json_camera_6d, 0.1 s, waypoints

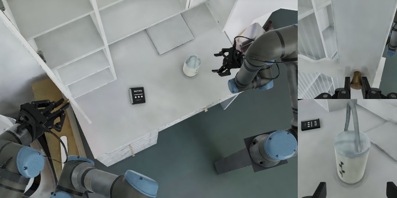R 348 -193 1991, -77 2 64, 17 -96 23, 87. L -287 18 1243, 54 -50 68, 77 62 -16, 20. Camera 2037, 0 -25 -97
{"right": {"position": [0.348, -0.193, 1.991], "rotation": [-0.621, -0.284, -0.731, 0.170, -0.959, 0.228], "gripper": 0.087}, "left": {"position": [-0.287, 0.018, 1.243], "rotation": [0.341, -0.606, -0.719, 0.769, 0.620, -0.158], "gripper": 0.020}}

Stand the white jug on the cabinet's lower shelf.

{"right": {"position": [0.318, -0.200, 2.024], "rotation": [-0.532, -0.344, -0.774, 0.325, -0.927, 0.189], "gripper": 0.087}, "left": {"position": [-0.288, 0.017, 1.243], "rotation": [0.341, -0.605, -0.719, 0.768, 0.621, -0.158], "gripper": 0.005}}
